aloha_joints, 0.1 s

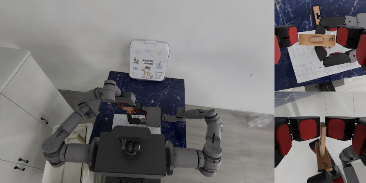R joints -36 66 146 63 -139 -56 -148, 388 78 124, 10 99 -5, -95 11 28, 1. L joints -158 -106 147 -95 -54 118 -80, 416 50 200, 19 -20 -96, -23 -96 15, 70. Camera -156 -29 1333, 54 2 -84, 4 -100 1
[-2.763, -1.859, 2.560, -1.655, -0.936, 2.061, -1.401, 0.66, -0.627, 1.146, 2.548, 1.099, -2.422, -0.981, -2.582, 0.01]

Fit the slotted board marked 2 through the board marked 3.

[-2.734, -1.857, 2.590, -1.675, -0.918, 2.054, -1.421, 0.55, -0.626, 1.148, 2.550, 1.099, -2.422, -0.984, -2.581, 0.00]
